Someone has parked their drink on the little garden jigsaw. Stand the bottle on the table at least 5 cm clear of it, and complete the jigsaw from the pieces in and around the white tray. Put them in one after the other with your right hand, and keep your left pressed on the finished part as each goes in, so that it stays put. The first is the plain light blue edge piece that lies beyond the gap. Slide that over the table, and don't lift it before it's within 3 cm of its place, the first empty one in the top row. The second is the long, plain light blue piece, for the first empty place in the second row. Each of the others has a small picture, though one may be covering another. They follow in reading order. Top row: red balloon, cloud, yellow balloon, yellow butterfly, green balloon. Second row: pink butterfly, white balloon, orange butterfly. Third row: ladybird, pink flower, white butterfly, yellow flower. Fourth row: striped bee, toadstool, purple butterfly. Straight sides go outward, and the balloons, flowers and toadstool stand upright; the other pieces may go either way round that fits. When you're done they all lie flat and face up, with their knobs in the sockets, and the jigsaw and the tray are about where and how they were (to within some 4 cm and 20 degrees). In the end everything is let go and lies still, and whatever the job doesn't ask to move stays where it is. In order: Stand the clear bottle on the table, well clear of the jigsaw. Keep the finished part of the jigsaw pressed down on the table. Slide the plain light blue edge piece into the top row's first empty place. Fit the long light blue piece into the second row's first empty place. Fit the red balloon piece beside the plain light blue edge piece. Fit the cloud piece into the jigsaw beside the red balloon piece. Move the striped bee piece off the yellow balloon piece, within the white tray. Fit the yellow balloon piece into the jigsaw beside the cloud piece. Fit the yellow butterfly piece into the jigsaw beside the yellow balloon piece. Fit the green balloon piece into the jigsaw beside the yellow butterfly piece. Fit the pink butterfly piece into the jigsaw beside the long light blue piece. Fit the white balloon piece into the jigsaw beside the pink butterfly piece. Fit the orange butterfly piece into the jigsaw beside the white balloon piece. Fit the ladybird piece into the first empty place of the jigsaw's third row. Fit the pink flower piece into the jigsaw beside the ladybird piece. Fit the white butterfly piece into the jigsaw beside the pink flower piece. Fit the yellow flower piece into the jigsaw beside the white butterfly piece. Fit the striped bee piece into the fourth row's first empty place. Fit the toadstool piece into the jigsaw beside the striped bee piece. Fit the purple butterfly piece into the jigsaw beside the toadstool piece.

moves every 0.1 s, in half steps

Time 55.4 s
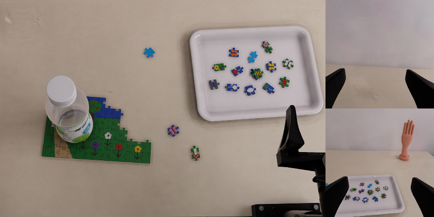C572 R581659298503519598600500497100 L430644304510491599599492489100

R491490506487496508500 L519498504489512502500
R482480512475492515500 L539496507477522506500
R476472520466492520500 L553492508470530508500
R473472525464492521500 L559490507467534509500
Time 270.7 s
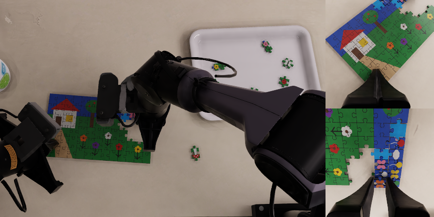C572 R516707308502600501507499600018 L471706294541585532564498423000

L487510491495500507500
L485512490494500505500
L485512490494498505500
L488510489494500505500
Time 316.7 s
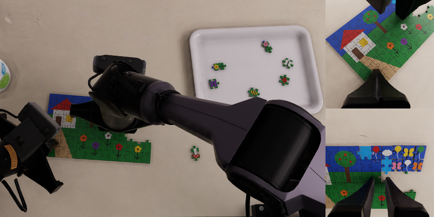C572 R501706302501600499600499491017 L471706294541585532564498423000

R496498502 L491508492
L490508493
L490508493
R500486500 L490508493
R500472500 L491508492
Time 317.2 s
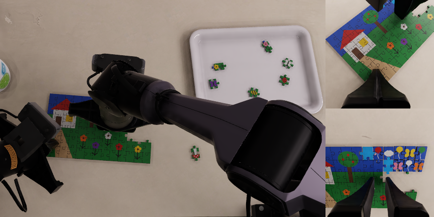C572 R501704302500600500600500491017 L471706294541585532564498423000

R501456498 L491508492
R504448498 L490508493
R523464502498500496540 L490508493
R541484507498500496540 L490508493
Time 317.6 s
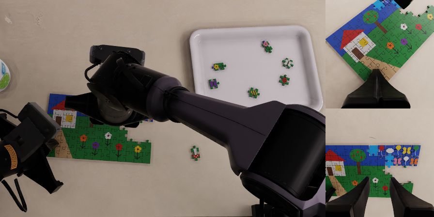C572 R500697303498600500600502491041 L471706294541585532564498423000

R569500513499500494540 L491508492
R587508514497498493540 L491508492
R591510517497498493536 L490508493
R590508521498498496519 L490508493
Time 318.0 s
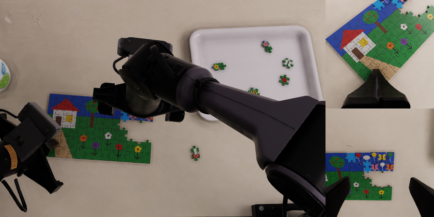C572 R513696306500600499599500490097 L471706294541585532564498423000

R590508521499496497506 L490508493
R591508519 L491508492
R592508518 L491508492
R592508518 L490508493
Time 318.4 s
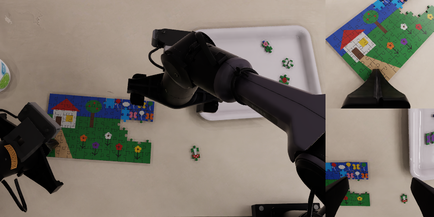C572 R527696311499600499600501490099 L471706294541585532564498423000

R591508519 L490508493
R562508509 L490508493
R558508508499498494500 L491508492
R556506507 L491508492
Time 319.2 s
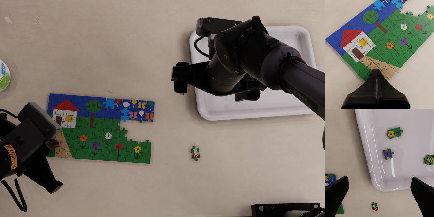C572 R545696316500600500599500490099 L471706294541585532564498423000

R528506498 L491508492
R527506497 L491508492
R525508495 L490508493
R525508495 L490508493
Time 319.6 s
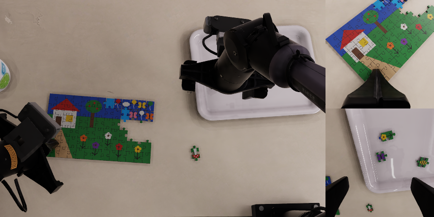C572 R548696317500600500599500490099 L471706294541585532564498423000

R523508494 L490508493
R521506495 L491508492
R516506494 L491508492
R510506492 L490508493
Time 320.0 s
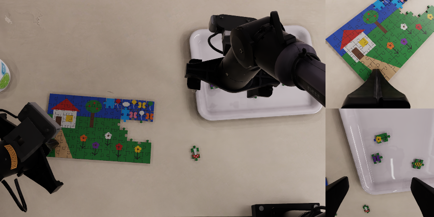C572 R550696318500600500600500490099 L471706294541585532564498423000

R508508491 L490508493
R507508490 L490508493
R507508490 L491508492
R507508490 L491508492
R506506492 L490508493
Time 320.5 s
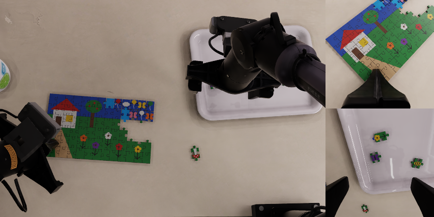C572 R551697317501600499600499491099 L471706294541585532564498423000

R503504495 L490508493
L490508493
L491508492
L491508492
L490508493
L490508493
L490508493
L491508492
R514500505 L491508492
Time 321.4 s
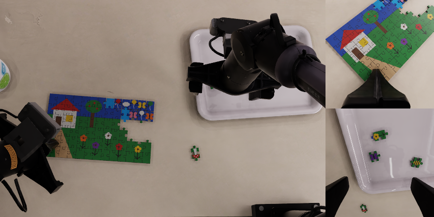C572 R551697317501600499600499491099 L471706294541585532564498423000

R529500508 L490508493
R553500515 L490508493
R571500520 L490508493
R565498518 L491508492
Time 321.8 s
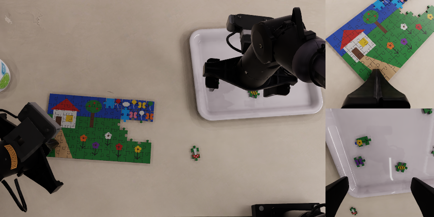C572 R560697319501600498600499490099 L471706294541585532564498423000

R568498521 L491508492
R573498521 L490508493
R568498521501498498500 L490508493
R561498521 L490508493
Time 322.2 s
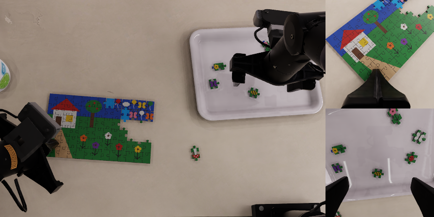C572 R571697321501600498600499490099 L471706294541585532564498423000

R551498521 L490508493
R544498521 L491508492
R537500516 L491508492
R530502513 L490508493
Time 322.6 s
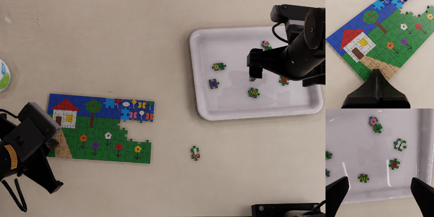C572 R579697324501600500600499491099 L471706294541585532564498423000

R522502510 L490508493
R518502510 L490508493
R516500509 L491508492
R518500510 L491508492
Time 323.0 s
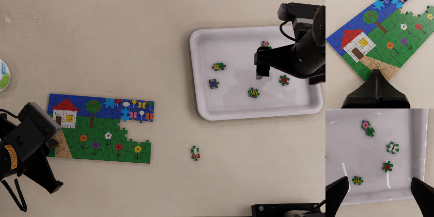C572 R582697325501600500600499491099 L471706294541585532564498423000

R518500510 L490508493
R516502509 L490508493
R510502507 L490508493
R505502503 L491508492
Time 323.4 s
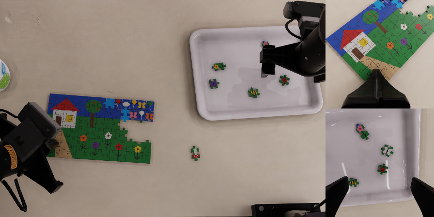C572 R584697326501600500600499491099 L471706294541585532564498423000

L491508492
L490508493
L490508493
L490508493
L491508492
L491508492
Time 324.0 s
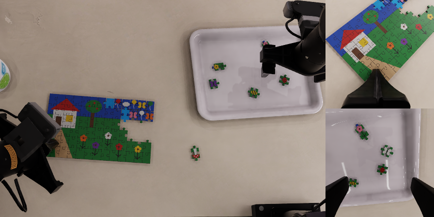C572 R584697326501600499600499491099 L471706294541585532564498423000

L490508493
L490508493
L490508493
L491508492
L491508492
L490508493
L490508493
R500502500501484498460 L490508493
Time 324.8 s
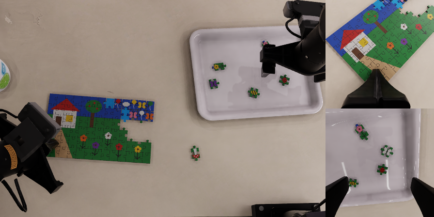C572 R584697326501600499600499492092 L471706294541585532564498423000

R502504501501468498460 L491508492
R502506501501456498460 L491508492
R501510498499452497467 L490508493
R501510498499452497481 L490508493
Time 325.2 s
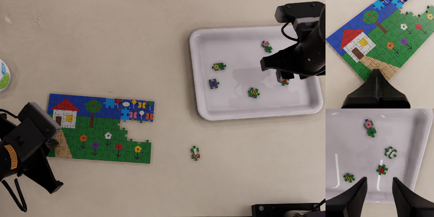C572 R585697326501600499599499515037 L471706294541585532564498423000

R502512501501452498494 L490508493
R500512500500452500500 L491508492
R501512498500452500500 L491508492
R501512498500452500500 L490508493
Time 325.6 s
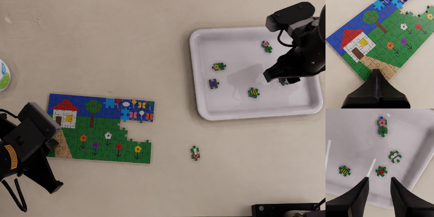C572 R586699326502600499591499541034 L471706294541585532564498423000

R501512498501454498500 L490508493
R499512497501454498500 L490508493
R499512497500454500500 L491508492
R501514496500452500500 L491508492
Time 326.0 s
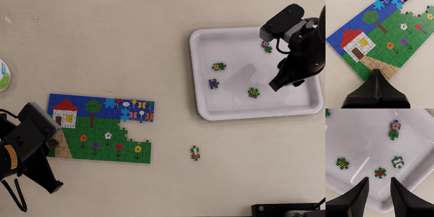C572 R586700327502600500577499564034 L471706294541585532564498423000

R501514496500452500500 L490508493
R501514496500452500500 L490508493
R499514494500452500500 L490508493
R499514494500452500500 L491508492
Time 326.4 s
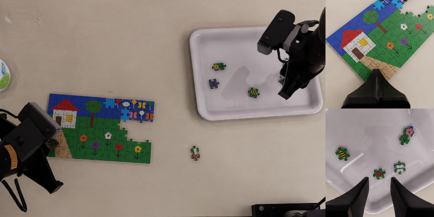C572 R587701327502600500556499583034 L471706294541585532564498423000

R499514494500454500500 L491508492
R499514494498454499500 L490508493
R499514494498454499500 L490508493
R497510493500468500500 L490508493
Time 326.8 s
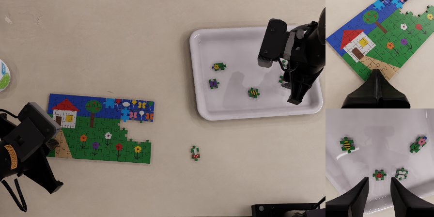C572 R587702327502600500533499594034 L471706294541585532564498423000

R499508494500484500500 L491508492
R499506494 L491508492
R497506493 L490508493
R497506493 L490508493
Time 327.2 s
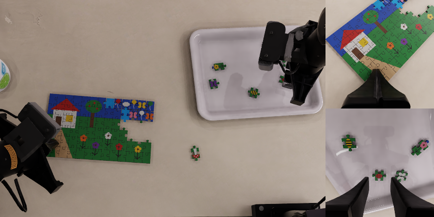C572 R587703328502600501529499596034 L471706294541585532564498423000

R499504494 L490508493
R499504494 L491508492
R498502496 L491508492
L490508493
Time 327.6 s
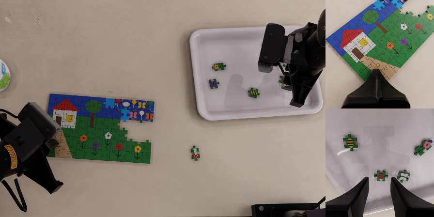C572 R587703327501600500529499596034 L471706294541585532564498423000

L490508493
L490508493
L490508493
L491508492
R501508503 L491508492
R501516506500502500500 L490508493
R502520504 L490508493
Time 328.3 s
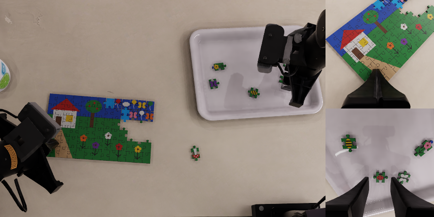C572 R587704327501600500529499596034 L471706294541585532564498423000

R502520501 L490508493
R502518501 L491508492
R502518501 L491508492
R502512501 L490508493
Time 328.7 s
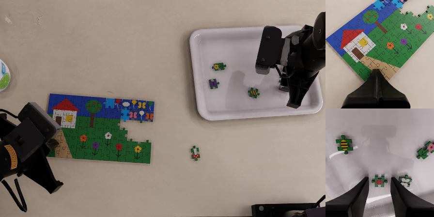C572 R587707327501600500529499596034 L471706294541585532564498423000

R501506498 L490508493
R501506498500502500483 L490508493
R501506498500502500483 L491508492
R502506501500502500492 L491508492
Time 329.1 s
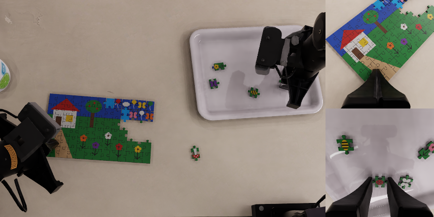C572 R587707327501600500529499596023 L471706294541585532564498423000

R502504501500502500495 L490508493
R500504500500502500495 L490508493
R502504501500502500495 L490508493
R502494501500502500505 L491508492
R500486500 L491508492
R501470498 L490508493
R502452501 L490508493
R484438499502516501500 L490508493
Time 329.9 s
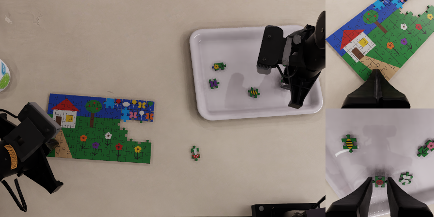C572 R587704326501600500530500595023 L471706294541585532564498423000

R466432496502530501500 L491508492
R442450489502536501500 L491508492
R424468484502534501500 L490508493
R414484480503532502500 L490508493
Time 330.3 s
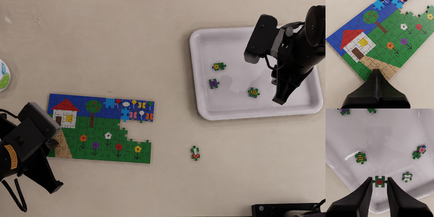C572 R578698325502600500546499589023 L471706294541585532564498423000

R436490480501522503500 L490508493
R436492480501522503500 L491508492
R429490480501524503500 L491508492
R417490476502530504500 L490508493
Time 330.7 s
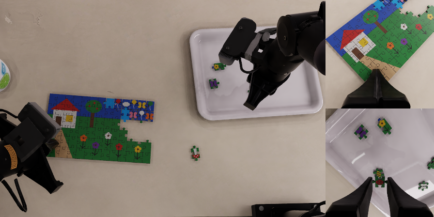C572 R567697321502600499557499582023 L471706294541585532564498423000

R433490480502524504500 L490508493
R433492480501524503500 L490508493
R425492482503524502500 L490508493
R416492478503528502500 L491508492
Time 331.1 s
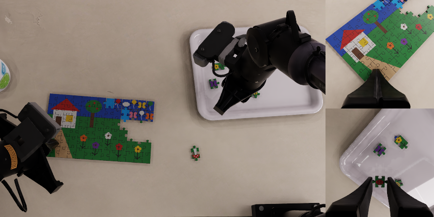C572 R556698317503600499567499574023 L471706294541585532564498423000

R434490483502522504500 L491508492
R433490485502524504500 L490508493
R424490486502524504500 L490508493
R412488483502528504500 L490508493
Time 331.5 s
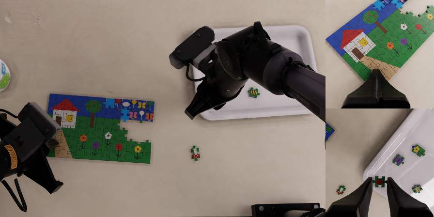C572 R545697314502600500576498565023 L471706294541585532564498423000

R431492487501522503500 L491508492
R431494484499524502500 L491508492
R424494479499526502500 L490508493
R414492477498530503500 L490508493
